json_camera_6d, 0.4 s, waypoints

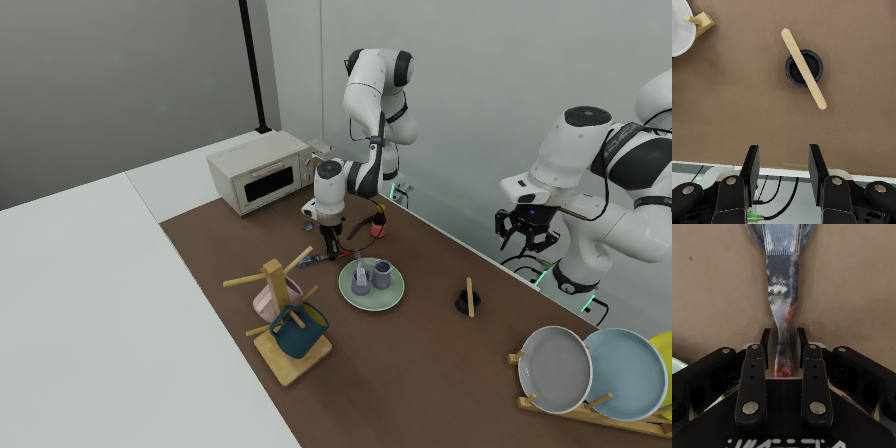R -16 105 1046, 0 75 67, -23 -65 73, 28. L 446 65 766, 0 75 66, -72 -46 52, 39. Camera 787, 0 -75 -66
{"right": {"position": [-0.016, 0.105, 1.046], "rotation": [-0.973, 0.152, -0.172, -0.229, -0.649, 0.725], "gripper": 0.028}, "left": {"position": [0.446, 0.065, 0.766], "rotation": [-0.695, 0.478, -0.537, -0.719, -0.462, 0.519], "gripper": 0.039}}

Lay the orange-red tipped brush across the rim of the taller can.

{"right": {"position": [-0.017, 0.097, 1.039], "rotation": [-0.973, 0.153, -0.173, -0.231, -0.649, 0.725], "gripper": 0.000}, "left": {"position": [0.446, 0.065, 0.766], "rotation": [-0.695, 0.478, -0.537, -0.719, -0.462, 0.520], "gripper": 0.040}}
